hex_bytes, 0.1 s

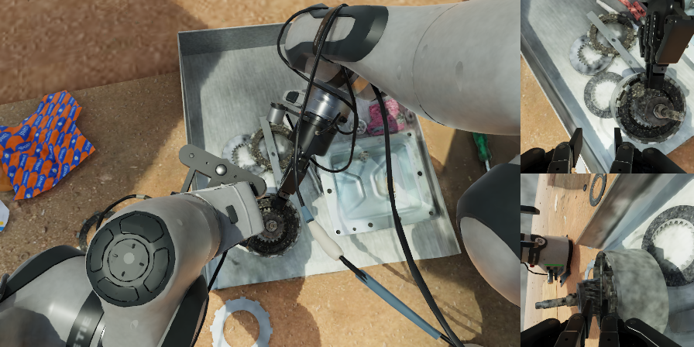R 38 677 208, -42 50 -76, 8 85 52, 14. L -69 607 166, 9 93 36, 90 8 -43, 38. Camera 784, 0 93 37, 100 0 0

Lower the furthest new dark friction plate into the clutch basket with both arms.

8027FA77C7FB8067F6CA18017CE7C07F67D17F71AD
